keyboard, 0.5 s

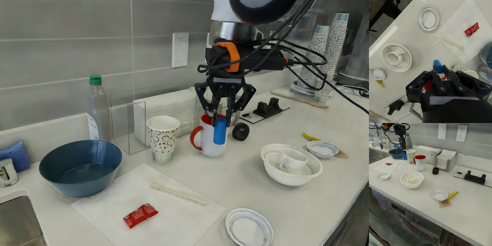R 101 236 504, 2 100 0, -100 2 -8, 29. Camera 396, 3 44 90, 100 -6 0

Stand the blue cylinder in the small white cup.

> d61 w3 x29
